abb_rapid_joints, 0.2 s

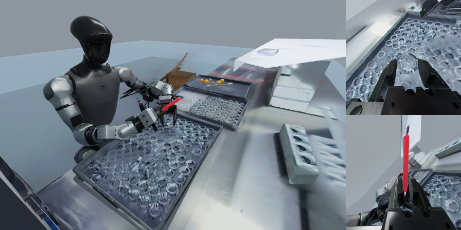R joints -49 -4 -5 5 62 52 32, 333 62 234, 34 90 26, 66 -3 -75, 11. L joints -35 42 0 -26 -7 59 -59, 317 103 133, 49 -66 -56, -85 -52 -13, 41. Camera 641 -338 509, -48 71 -52, 82 57 0
T_ROB_R: MoveAbsJ [-49.4,-3.8,-5.3,5.4,62.3,52.1,31.9], vmax, fine, tool0;
T_ROB_R: g_MoveTo 10.6;
T_ROB_L: MoveAbsJ [-35.3,42.0,-0.2,-26.1,-7.4,58.8,-59.2], vmax, fine, tool0;
T_ROB_L: g_MoveTo 41.4;

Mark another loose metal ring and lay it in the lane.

T_ROB_R: MoveAbsJ [-49.3,-3.7,-5.5,5.6,62.0,51.5,32.0], vmax, fine, tool0;
T_ROB_R: g_MoveTo 0.0;
T_ROB_L: MoveAbsJ [-43.4,43.9,-12.7,-16.4,-4.6,68.3,-59.4], vmax, fine, tool0;
T_ROB_L: g_MoveTo 0.0;
